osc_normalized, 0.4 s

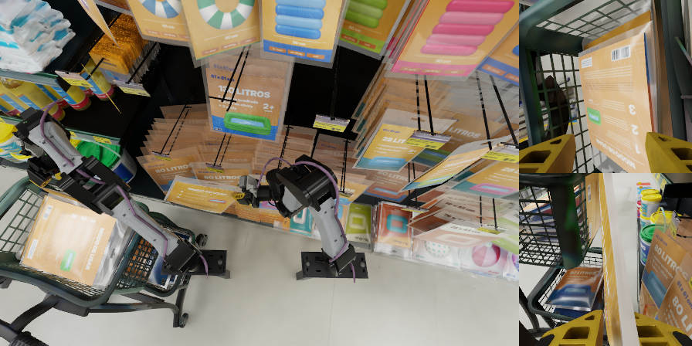R 238 108 865, 4 98 -21, 100 -4 -2, 11. L 224 675 1013, -44 52 -73, 73 -26 -63, 46. Camera -78 4 1736, 42 2 -91, 2 -100 -1

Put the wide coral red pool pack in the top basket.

[0.001, 0.000, -0.003, 0.000, 0.009, -0.002, 1.00, 0.117, -0.323, -0.049, -0.248, -0.175, 0.041, -0.11]
